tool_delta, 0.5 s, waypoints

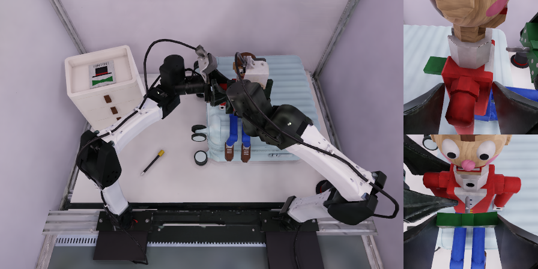R 103 568 471, 0 34 94, 100 1 0, 65. L 69 609 543, 99 3 12, 12 -1 -99, 57. Camera 971, -3 85 52, 100 4 0

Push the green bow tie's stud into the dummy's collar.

R500501500500500500460 L501487501507503501458
